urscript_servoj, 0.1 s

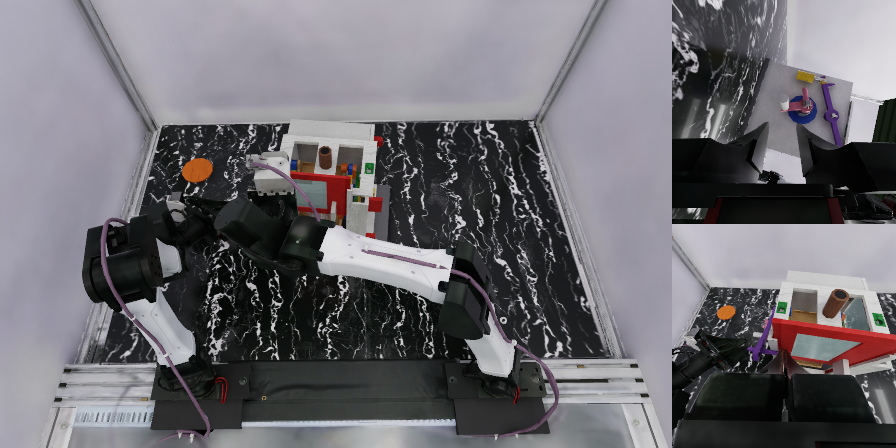R joints 71 119 113 -32 65 34, 296 126 276, 97 2 -25, 3 -100 2, 0. L joints 16 105 30 54 51 -81, 375 258 98, 77 -59 -23, 27 -3 96, 42. Camera -183 11 959, 52 1 -86, 0 -100 -1
servoj([1.2369, 2.0714, 1.9698, -0.5618, 1.1303, 0.5974]) # right
rq_move(255) # right
servoj([0.2737, 1.8349, 0.5210, 0.9342, 0.8979, -1.4110]) # left
rq_move(132) # left

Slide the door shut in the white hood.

servoj([1.2337, 2.0510, 1.8951, -0.4399, 1.1218, 0.5781]) # right
servoj([0.2734, 1.8369, 0.5227, 0.9262, 0.9051, -1.4086]) # left
